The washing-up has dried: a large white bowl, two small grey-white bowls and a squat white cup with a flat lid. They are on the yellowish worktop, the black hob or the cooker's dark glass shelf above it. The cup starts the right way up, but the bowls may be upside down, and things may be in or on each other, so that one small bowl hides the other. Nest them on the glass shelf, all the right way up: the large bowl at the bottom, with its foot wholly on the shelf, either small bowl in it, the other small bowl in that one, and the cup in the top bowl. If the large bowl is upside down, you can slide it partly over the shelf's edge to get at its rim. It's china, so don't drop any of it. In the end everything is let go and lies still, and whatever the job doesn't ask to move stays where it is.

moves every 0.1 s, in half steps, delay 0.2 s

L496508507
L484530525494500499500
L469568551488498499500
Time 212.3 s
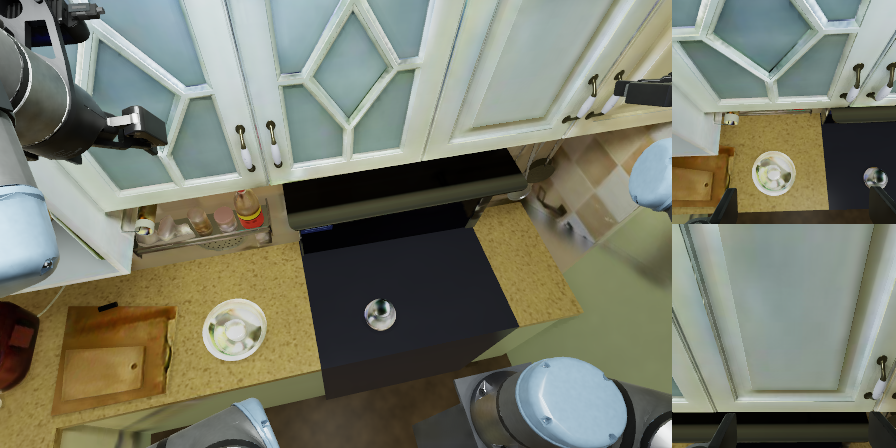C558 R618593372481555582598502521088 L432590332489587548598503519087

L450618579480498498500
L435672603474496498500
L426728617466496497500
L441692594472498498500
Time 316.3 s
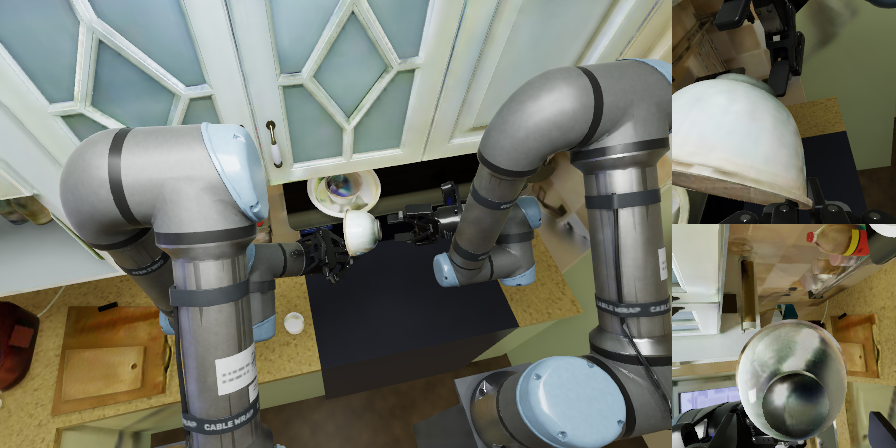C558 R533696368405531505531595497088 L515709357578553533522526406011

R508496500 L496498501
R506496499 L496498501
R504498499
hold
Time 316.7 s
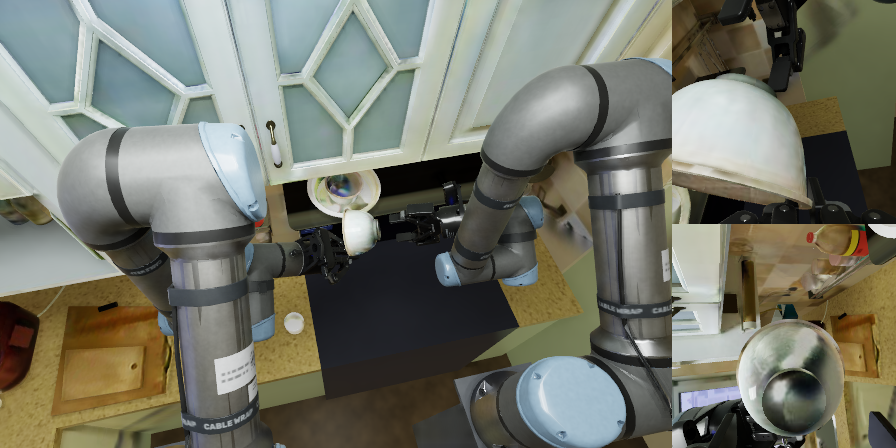C558 R534695368405531505531595498088 L514709357578553533522526406011

hold
hold
hold
L500502502502500502490
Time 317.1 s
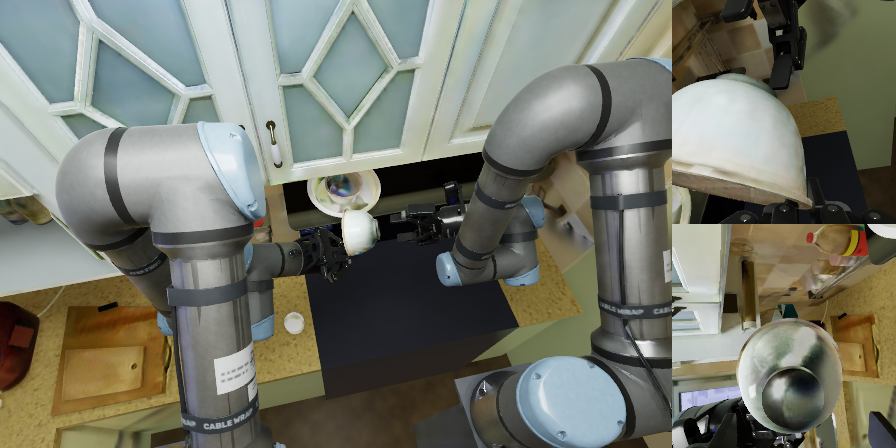C558 R534695367405531505531595498088 L514709357578553533522526406011

L497508512507502506490
L492520529517506514490
L488534548528510524490
L483550570540514535490
L478562592549518547490
L472570611557522557490
L467574628566526565490
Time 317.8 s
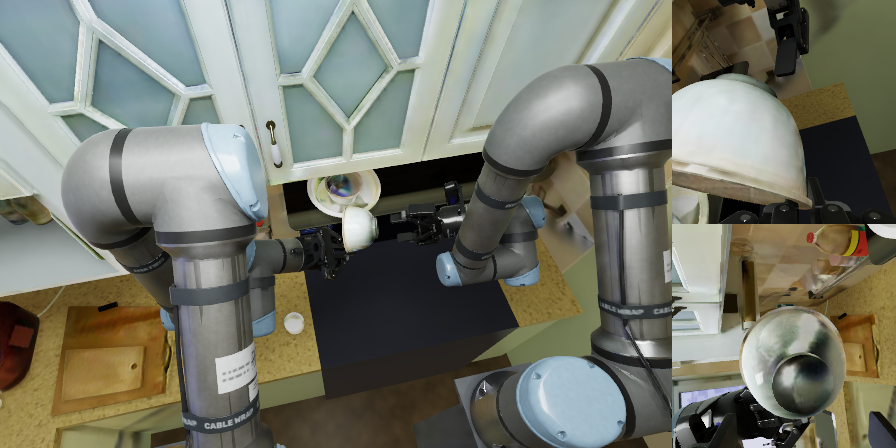C558 R534695367405531505531595498088 L512713363574557537515540409011

L463574644570530572490
L461570655575532579490
L459564665578534586490
L456556670578534592490
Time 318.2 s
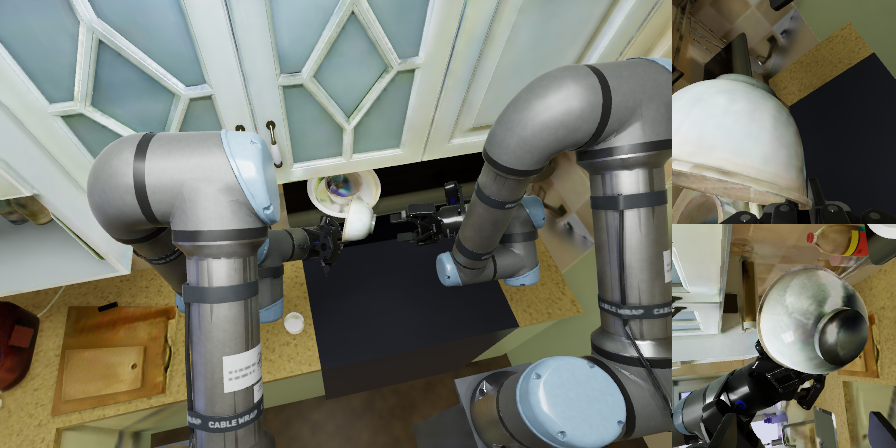C558 R534695367405531505531595498088 L508722379561564546491564423011

L455546672576534596490
L456536669573532597490
L459524665569530599490
L461512655565528598490
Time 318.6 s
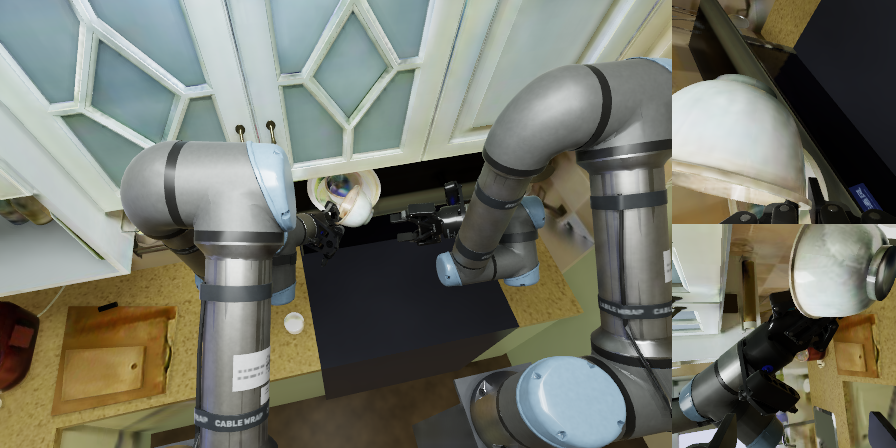C558 R534695367405531505531595498088 L502728399544567560455574450011

L465502644560524594490
L468494630554520591490
L471488617547516586490
L476484601543514579490
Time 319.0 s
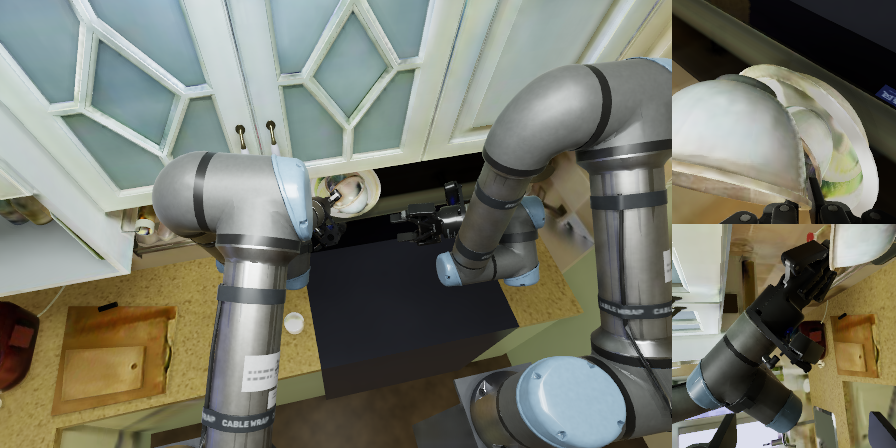C558 R534695367405531505531595498088 L497729418525563574423559476011

L480482586534510571490
L483482568528508559490
L487484552523504548490
L492488535515502534490
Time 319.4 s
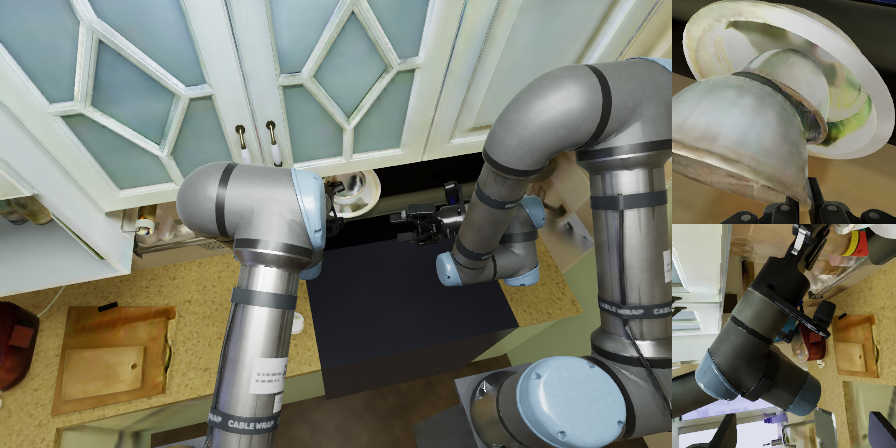C558 R534695367405531505531595498088 L494727430510555583407534489011

L495494522510502522490
L499498512505500513490
L501500506503500507490
hold
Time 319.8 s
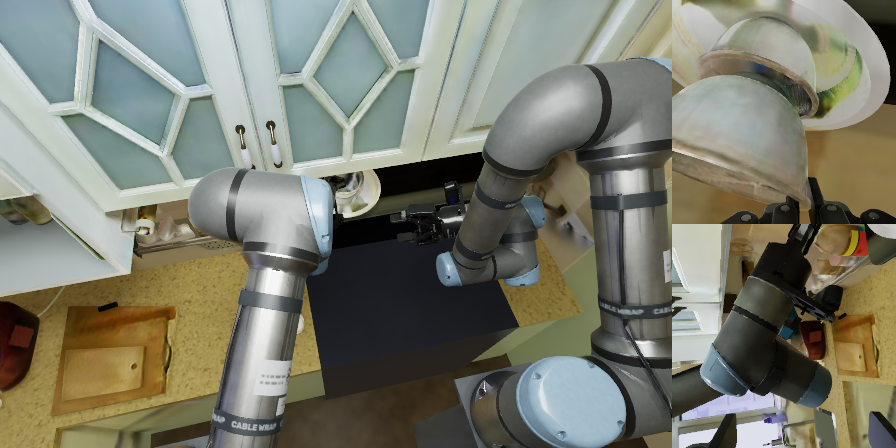C558 R534695367405531505531595498088 L493726434504551586403522491010

hold
hold
L502502498
L502502498
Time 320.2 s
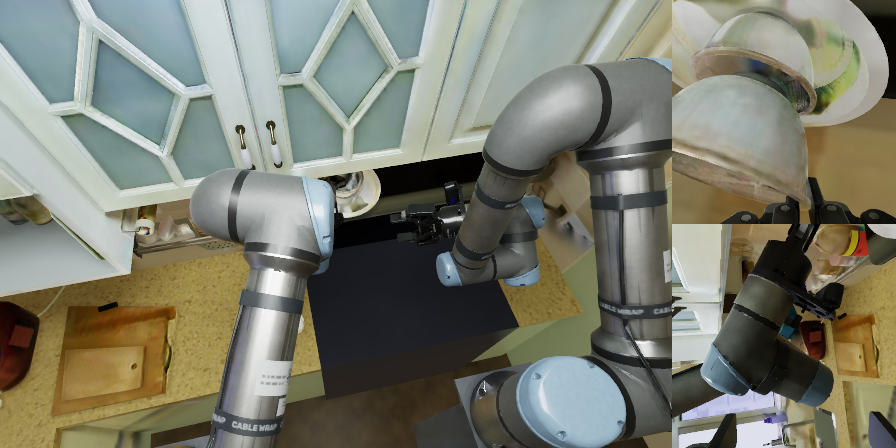C558 R534695367405531505531595498088 L493726434503550586403521491010

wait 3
L502502502501496494490
L501504504501492488490
L501512513500490482490
L500518520500488480490
L501522525500490482490
L500528527499492485490
L500532529498496491490
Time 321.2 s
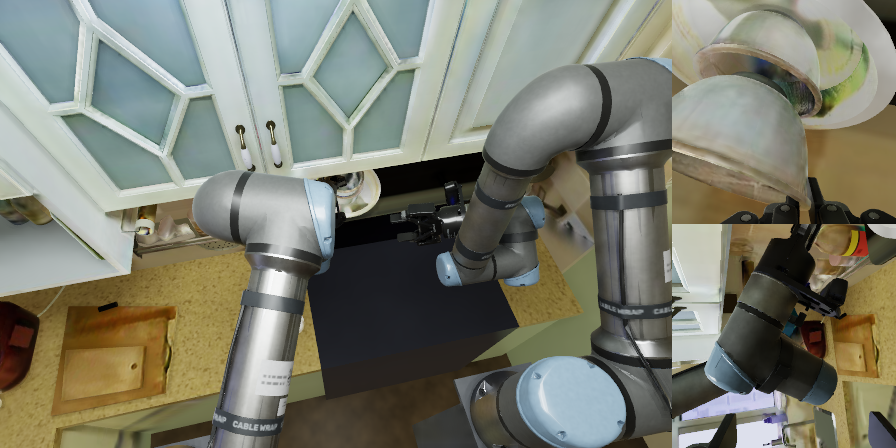C558 R534695367405531505531595498088 L493727436503550587405527487010

L498536530497498495490
L498540530
L497532524496498499490
L497534522494498499490
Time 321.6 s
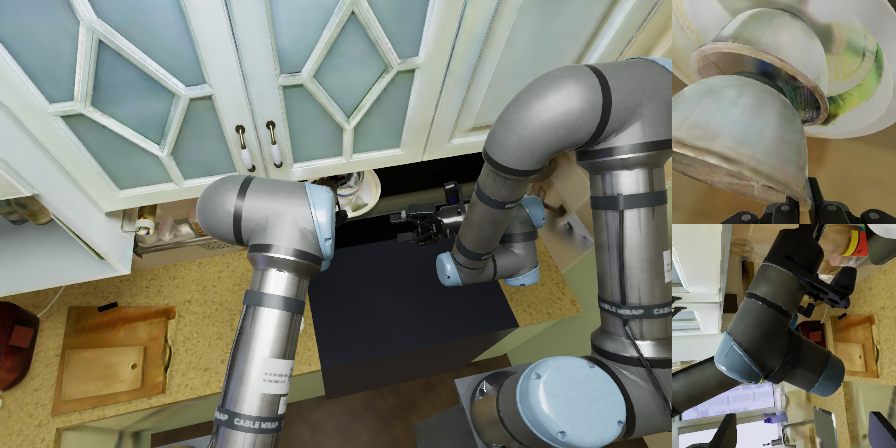C558 R534695367405531505531595498088 L494731439503550586406531486010

L498536520494500499490
L498540520492500500490
L498540520492500500490
L498542518492500500490
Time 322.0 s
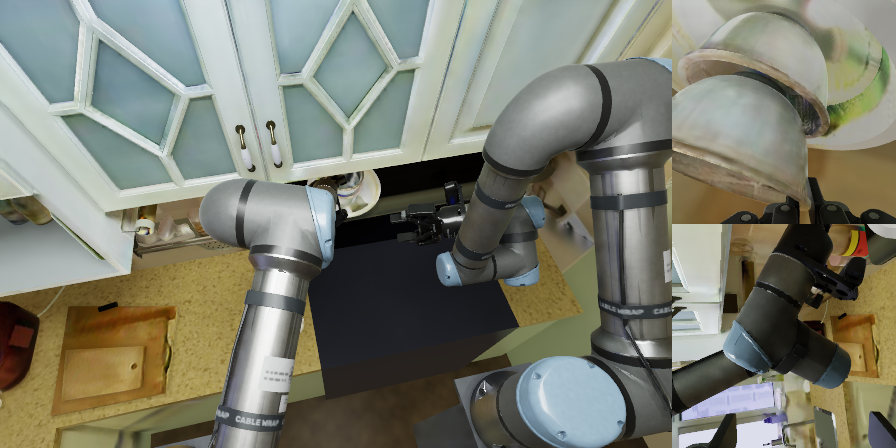C558 R534695367405531505531595498088 L494735442503552585406531485010

L499544516492500500490
L497538512492500500490
L498534510494500499490
L496526507
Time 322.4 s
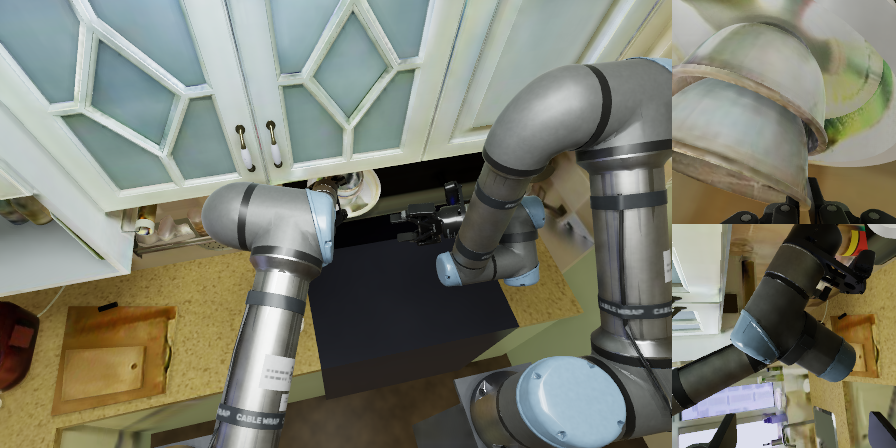C558 R534695367405531505531595498088 L494740444503555584406530484010

L497520505
L497512503
L497508503
L498504502
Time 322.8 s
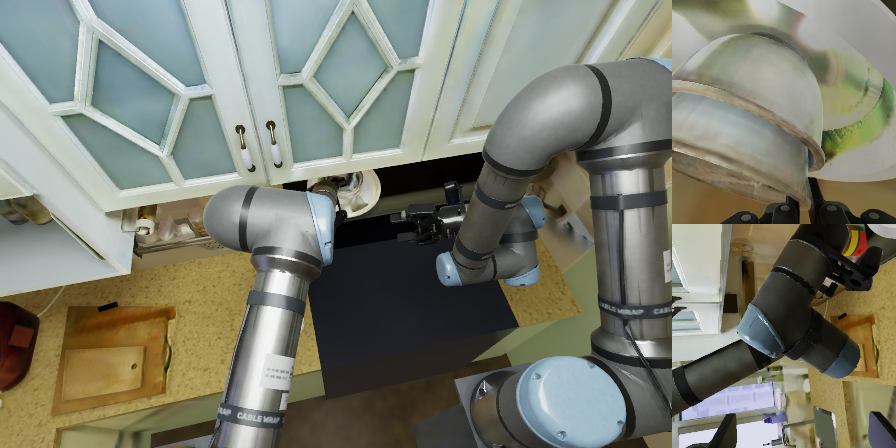C558 R534695367405531505531595498088 L494743445503556583406530484010

L498504502
L498502502498500500522
L498502502498500500522
L498502502498500500522
